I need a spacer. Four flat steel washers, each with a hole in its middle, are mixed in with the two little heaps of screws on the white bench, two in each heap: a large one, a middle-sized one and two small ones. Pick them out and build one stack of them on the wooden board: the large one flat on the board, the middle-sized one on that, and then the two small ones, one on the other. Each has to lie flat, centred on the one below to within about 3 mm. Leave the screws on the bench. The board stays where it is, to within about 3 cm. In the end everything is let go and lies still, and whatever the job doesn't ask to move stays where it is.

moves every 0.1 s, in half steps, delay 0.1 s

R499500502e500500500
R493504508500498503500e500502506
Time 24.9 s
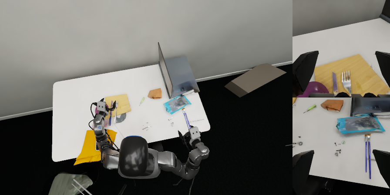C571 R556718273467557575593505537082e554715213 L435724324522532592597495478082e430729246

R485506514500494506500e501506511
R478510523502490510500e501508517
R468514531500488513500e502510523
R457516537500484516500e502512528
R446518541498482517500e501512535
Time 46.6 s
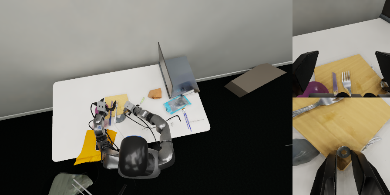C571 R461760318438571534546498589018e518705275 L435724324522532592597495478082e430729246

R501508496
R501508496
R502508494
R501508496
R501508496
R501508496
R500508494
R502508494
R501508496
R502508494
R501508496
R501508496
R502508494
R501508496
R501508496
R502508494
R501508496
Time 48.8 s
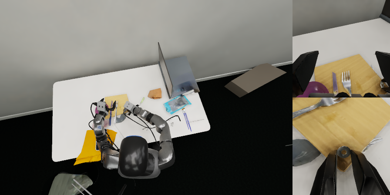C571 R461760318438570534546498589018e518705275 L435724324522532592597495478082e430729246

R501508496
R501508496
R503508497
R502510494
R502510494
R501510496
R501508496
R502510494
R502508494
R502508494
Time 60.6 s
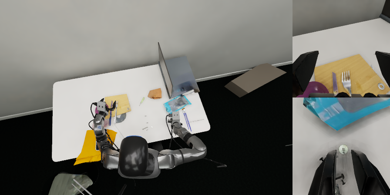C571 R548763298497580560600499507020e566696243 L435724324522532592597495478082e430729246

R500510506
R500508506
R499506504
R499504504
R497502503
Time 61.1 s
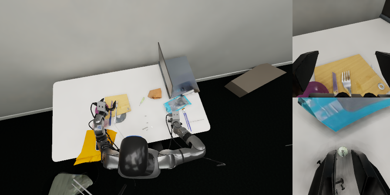C571 R548765298497580560600498507020e565697243 L435724324522532592597495478082e430729246

hold
hold
hold
hold
hold
hold
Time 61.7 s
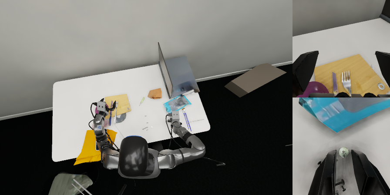C571 R547765299497580560600498507020e565697244 L435724324522532592597495478082e430729246

hold
R500500500500500500489
R500500500500500500489
R500500500500500500494
hold
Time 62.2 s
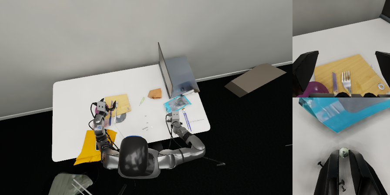C571 R547765299497580560600498507013e565697244 L435724324522532592597495478082e430729246

hold
hold
R500500500500500500506
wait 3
R496490502
R490480502
R466462505500494500500
R448450511502488501500
R416456515502476504500
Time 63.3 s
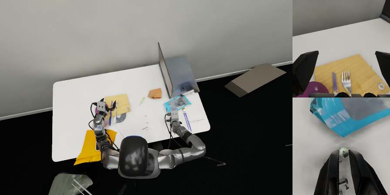C571 R543760300495580560599497511013e565697246 L435724324522532592597495478082e430729246

R398466515503466505500
R387478519505460504500
R388488514506456502500
R392494515504452501500
R396498516504450501500
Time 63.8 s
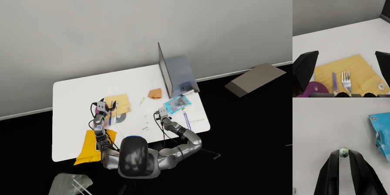C571 R518754305474577559592501540013e560700254 L435724324522532592597495478082e430729246

R398500518504450501500
R401502517507450501500
R401502517507452501500
R399502519507452501500
R397504519506454502500
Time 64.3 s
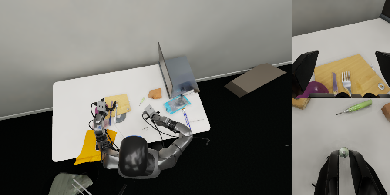C571 R494754309451573547569500572013e549704265 L435724324522532592597495478082e430729246

R397504522507458501500
R405506521506466500500
R412506522506472500500
R428506522504482501500
R436506522504488501500
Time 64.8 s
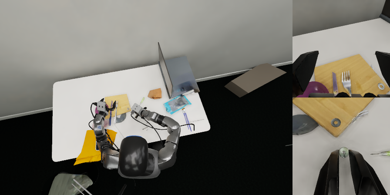C571 R472756312439571534548499588013e534705273 L435724324522532592597495478082e430729246

R457504519
R469500515
R484496510
R486492507
R490490505
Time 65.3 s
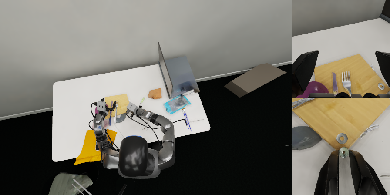C571 R467758315439572534547498588013e526706275 L435724324522532592597495478082e430729246

R490490502
R489488501
R489488501
R489488501
R489488501
R489488501
R490490499
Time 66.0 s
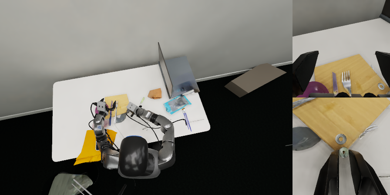C571 R466758315439572534546498589013e525706275 L435724324522532592597495478082e430729246

R490492499
R490492499
R492492501
R492492501
R492492501
R492492501
R492492501
R494494500
R497496500
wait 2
R496500502
R493500502
